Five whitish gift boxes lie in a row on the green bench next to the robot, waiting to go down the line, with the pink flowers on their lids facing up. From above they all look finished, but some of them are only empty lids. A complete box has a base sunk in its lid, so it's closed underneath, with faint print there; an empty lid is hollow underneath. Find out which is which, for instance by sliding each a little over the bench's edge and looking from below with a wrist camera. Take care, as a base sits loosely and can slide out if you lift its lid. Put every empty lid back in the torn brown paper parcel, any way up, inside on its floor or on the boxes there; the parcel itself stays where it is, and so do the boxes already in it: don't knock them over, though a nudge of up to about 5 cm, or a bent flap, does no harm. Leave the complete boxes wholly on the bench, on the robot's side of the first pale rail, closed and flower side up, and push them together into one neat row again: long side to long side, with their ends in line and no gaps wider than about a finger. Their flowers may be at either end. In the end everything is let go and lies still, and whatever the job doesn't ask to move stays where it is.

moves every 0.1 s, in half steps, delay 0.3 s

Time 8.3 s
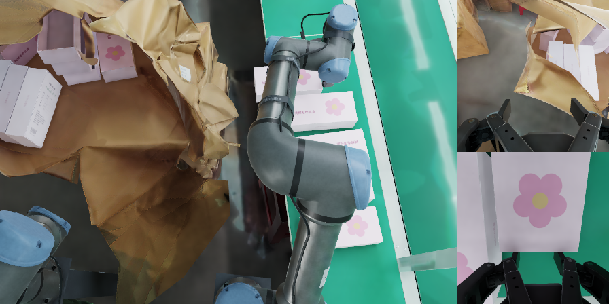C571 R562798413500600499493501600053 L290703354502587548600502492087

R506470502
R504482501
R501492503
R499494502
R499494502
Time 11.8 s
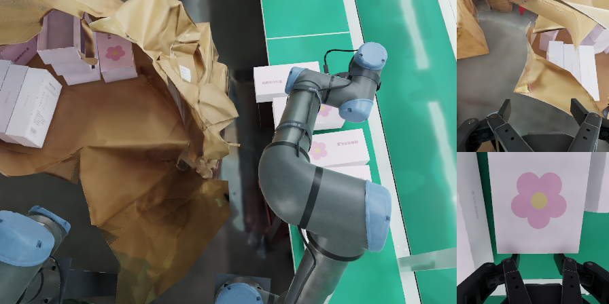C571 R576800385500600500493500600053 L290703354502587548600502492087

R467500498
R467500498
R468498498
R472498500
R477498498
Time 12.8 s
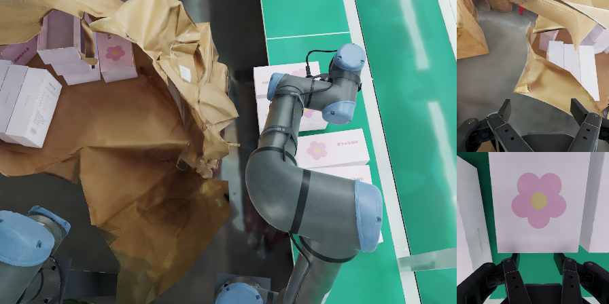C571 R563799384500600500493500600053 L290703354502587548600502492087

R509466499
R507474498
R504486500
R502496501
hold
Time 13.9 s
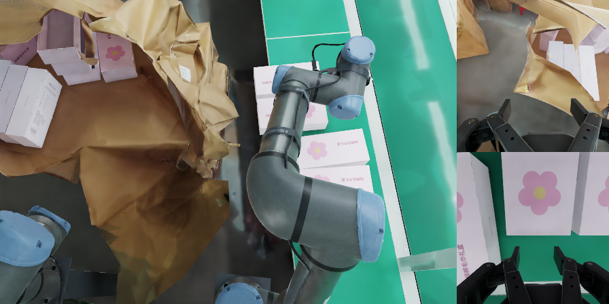C571 R570790381500600500493500600053 L290703354502587548600502492087

R529500460
R524500466
hold
hold
hold
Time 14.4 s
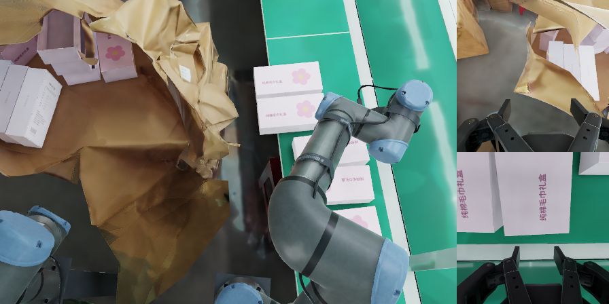C571 R594790353500600500494500600053 L290703354502587548600502492087

hold
R500512500
R500524500
R502536501
R500534500
R494532498
R489530496
R488530497
R482520497
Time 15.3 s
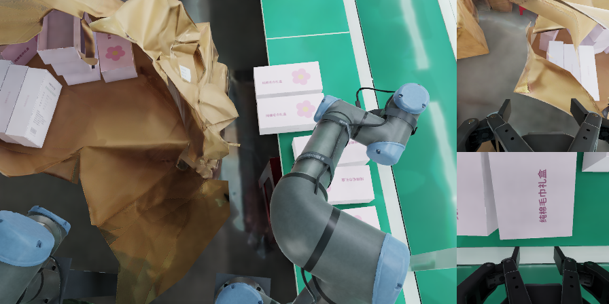C571 R594795353500600500493500600053 L290703354502587548600502492087

R473512498
R465504495
R471500497
R472500495
R471502497
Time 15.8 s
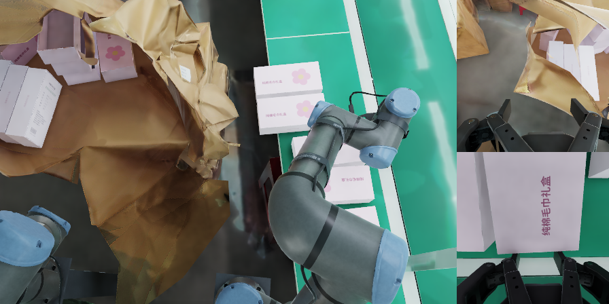C571 R590799353500600500493500600053 L290703354502587548600502492087

R467500498
R471500497
R471500497
R471500497
R467500498
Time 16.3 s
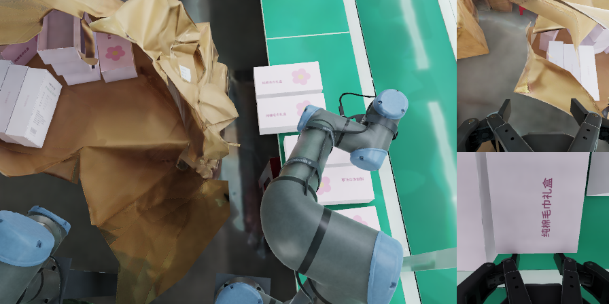C571 R583799352500600500493500600053 L290703354502587548600502492087

R471500497
R472500495
R471500497
R467500496
R471502497
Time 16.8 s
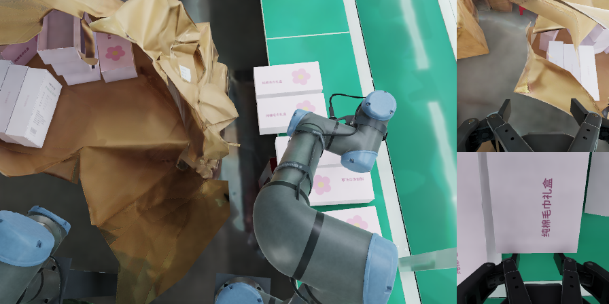C571 R577799351500600500493500600053 L290703354502587548600502492087

R471500497
R471500497
R471500497
R474502496
R481500499
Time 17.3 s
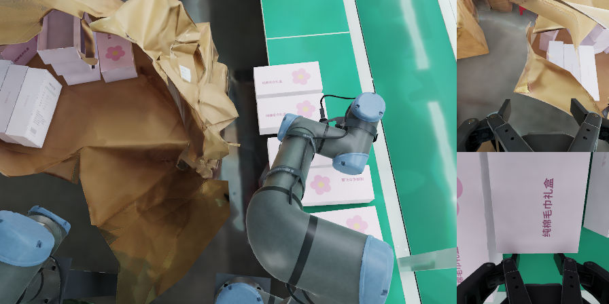C571 R570799351500600500493500600053 L290703354502587548600502492087

R492488499
R502476501
R506468500
R508468501
R509468499
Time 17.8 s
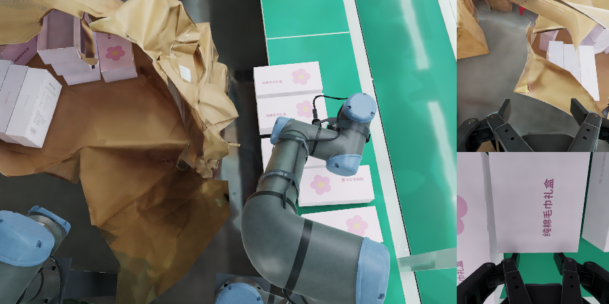C571 R566798350500600500493500600053 L290703354502587548600502492087

R508466501
R506476500
R504488501
hold
hold
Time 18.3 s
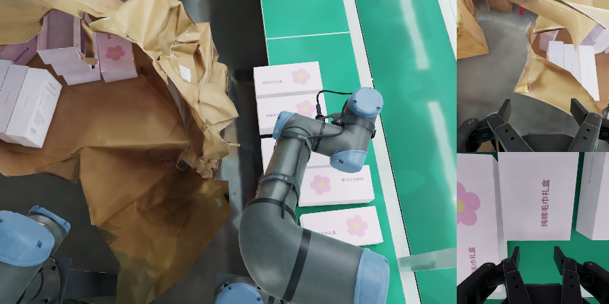C571 R567791350500600500493500600053 L290703354502587548600502492087

hold
R540500470
R617500400
R680500328
R659500331
R581500403
R521502474
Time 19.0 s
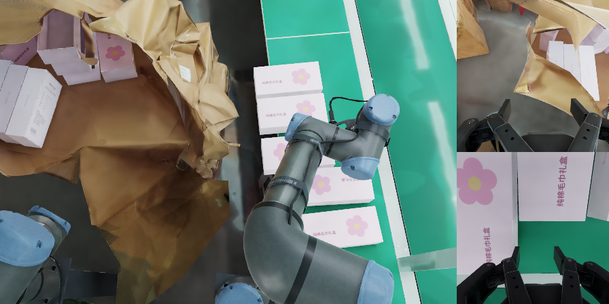C571 R580790340500600500493500600053 L290703354502587548600502492087

hold
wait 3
R500514500
R501526498
R501534498
R501528498
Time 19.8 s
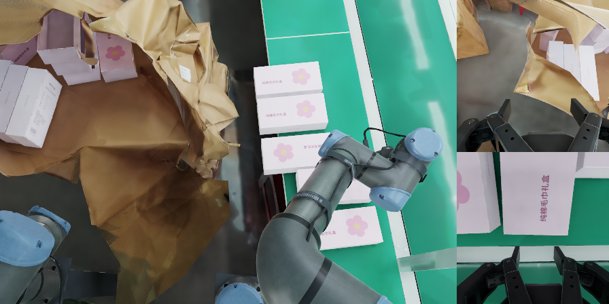C571 R595790323500600500493500600053 L290703354502587548600502492087

R496528499
R493528497
R490526498
R481516499
R473508498
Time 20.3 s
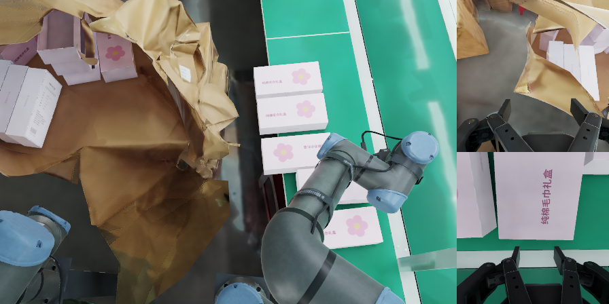C571 R595796323500600500493500600053 L290703354502587548600502492087

R467504498
R473500498
R472498500
R470498499
R466498499
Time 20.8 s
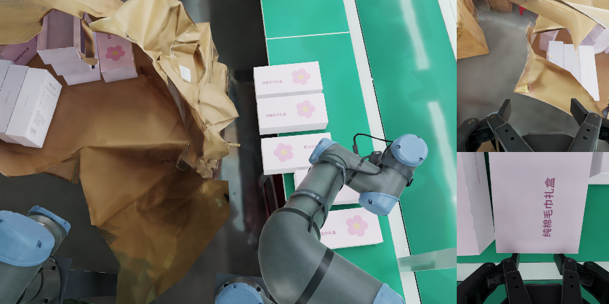C571 R590800323500600500493500600053 L290703354502587548600502492087

R473498498
R473498498
R472498500
R466500499
R472498500
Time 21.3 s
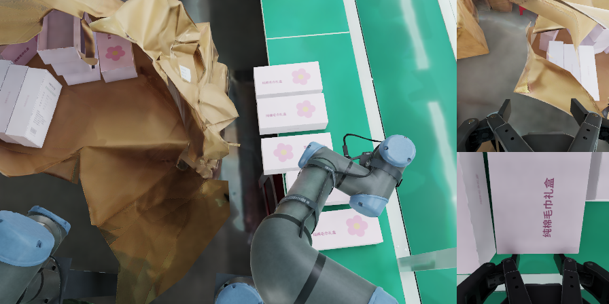C571 R584799323500600500493500600053 L290703354502587548600502492087

R471498497
R470498499
R466500499
R472498500
R472498500
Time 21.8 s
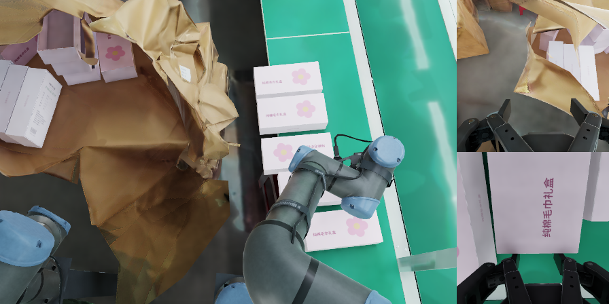C571 R577799323500600500493500600053 L290703354502587548600502492087

R473498498
R470500499
R473498498
R481498499
R494486500
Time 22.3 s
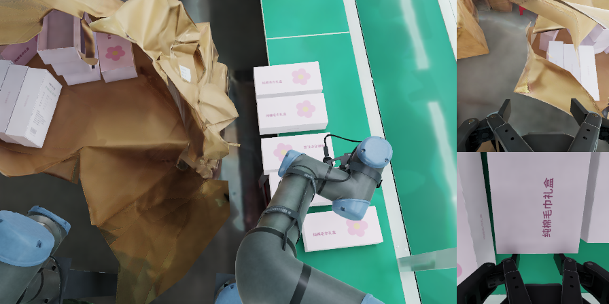C571 R571799322500600500493500600053 L290703354502587548600502492087

R504476501
R506466502
R508466501
R508466501
R508466501
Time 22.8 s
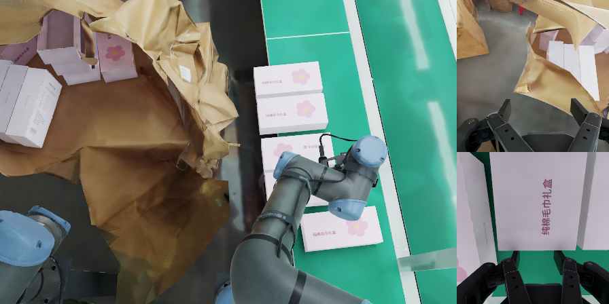C571 R568797322500600499493501600053 L290703354502587548600502492087

R504474500
R503486499
R503496499
hold
hold
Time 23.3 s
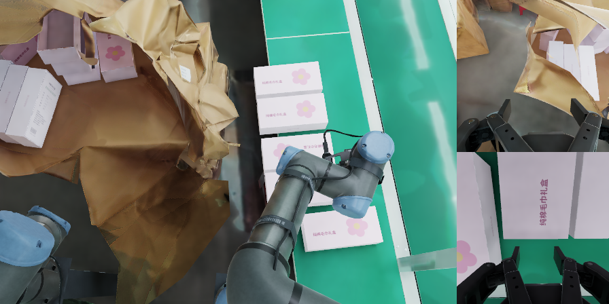C571 R569791322500600500493500600053 L290703354502587548600502492087

hold
R518498486
R562498445
R613500392
R638502352
R625502347
R584500385
R537500444
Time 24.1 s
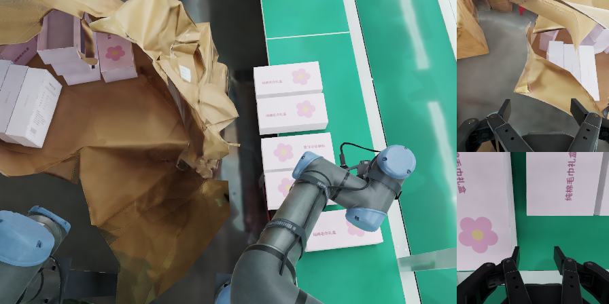C571 R583790310500600500493500600053 L290703354502587548600502492087

R510500487
hold
hold
hold
hold
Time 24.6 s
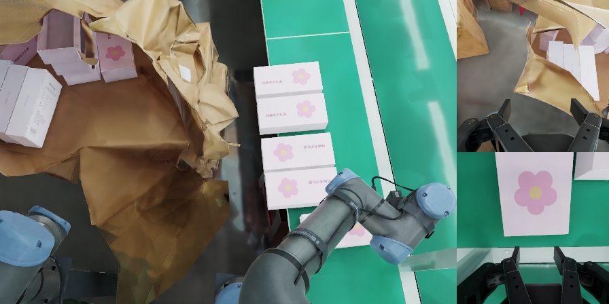C571 R596790292500600500493500600053 L290703354502587548600502492087

R500514500
R502524501
R503534499
R501528498
R494528498
R491528496
R490526498
R482516497
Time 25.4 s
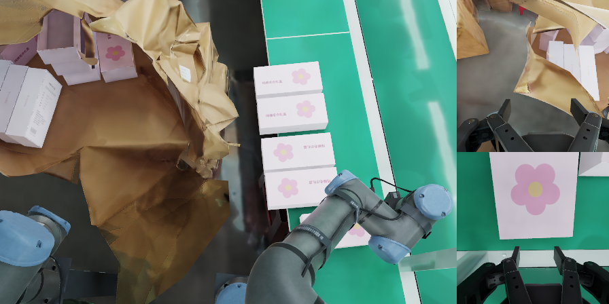C571 R597795293500600500493500600053 L290703354502587548600502492087

R473508498
R465504495
R475500497
R475500497
R473498498
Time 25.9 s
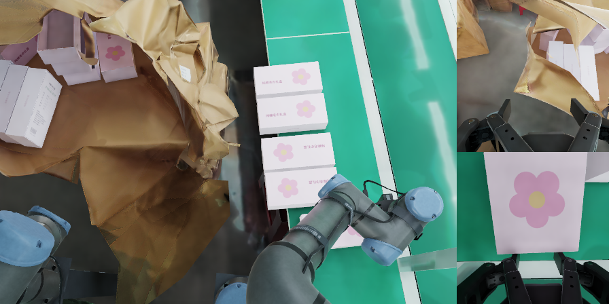C571 R593799292500600500493500600053 L290703354502587548600502492087

R465500497
R473498498
R473500498
R471498497
R465500497
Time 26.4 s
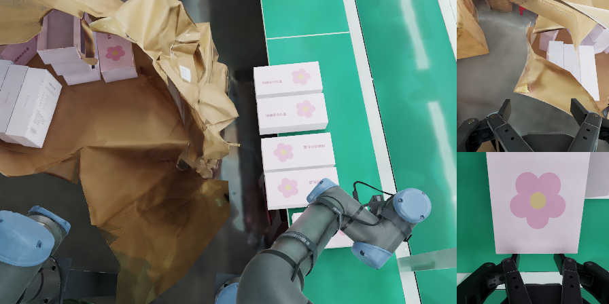C571 R587799291500600500493500600053 L290703354502587548600502492087

R473498498
R473500498
R471498497
R465500495
R474498496
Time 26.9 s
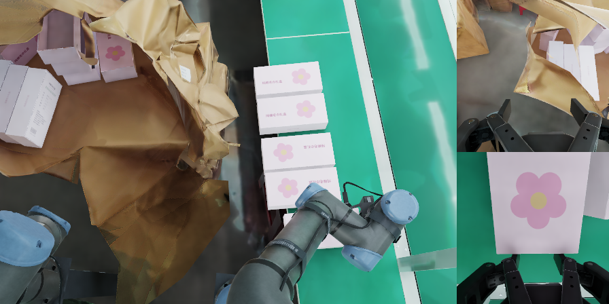C571 R580799291500600500493500600053 L290703354502587548600502492087

R474500496
R473500498
R469500496
R473500498
R482500497
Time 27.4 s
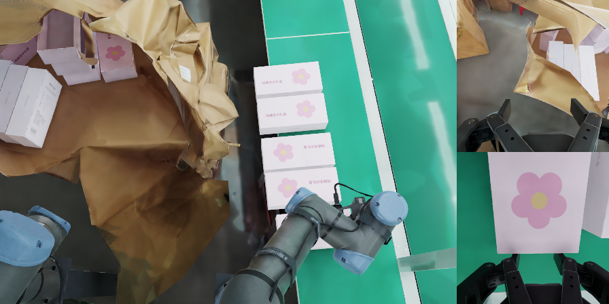C571 R574799290500600500493500600053 L290703354502587548600502492087

R492488499
R503476499
R506466500
R508466501
R508466501
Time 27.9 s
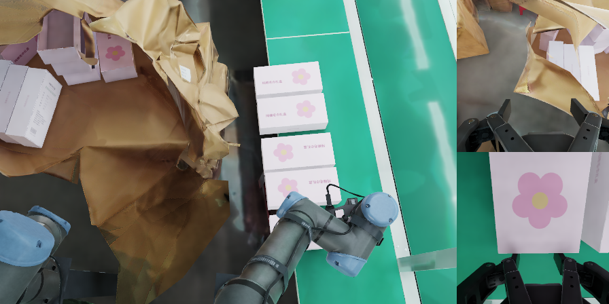C571 R570798290500600500493500600053 L290703354502587548600502492087

R508466501
R506476500
R502488501
hold
hold
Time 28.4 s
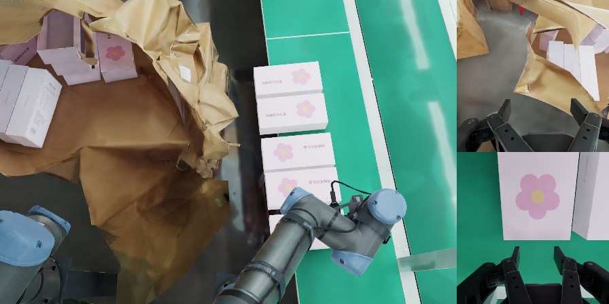C571 R572791290500600500493500600053 L290703354502587548600502492087

hold
R488492508502500501500
R457476528507500505500
R408454554512500509500
R360432572516500515500
R321418572516500519500
R294412554516500526500
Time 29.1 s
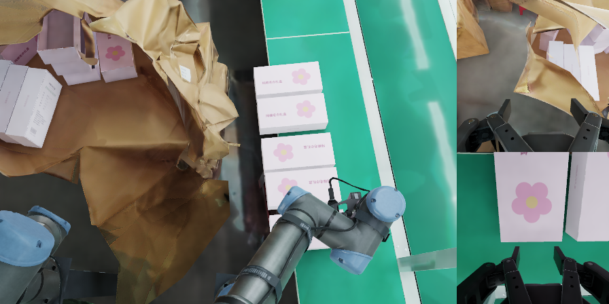C571 R567788293498600502494498600053 L290703354502587548600502492087

R283416526512498529500
R288422498509496532500
R311432473503496531500
R340444458500496528500
R380460455498496523500
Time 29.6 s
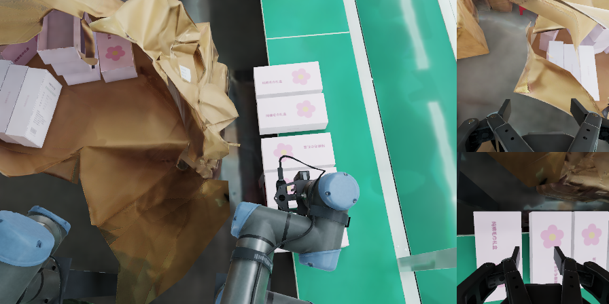C571 R525769305481597514495485599053 L290703354502587548600502492087

R427476467497498514500
R470490484498500506500
R493498495
hold
hold
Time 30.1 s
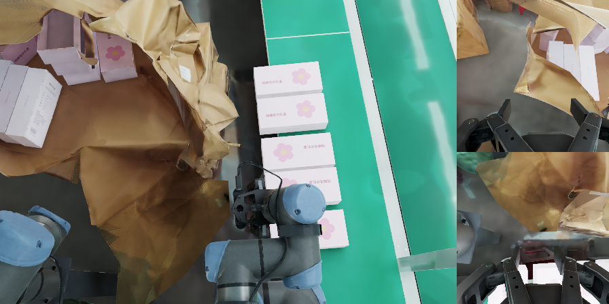C571 R496759298463592513495485599053 L290703354502587548600502492087

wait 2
R500508500496500499500
R499528504490500494500
R496556505477500487500
R494584504466500476500
R496606500457500466500
R498622495456500455500
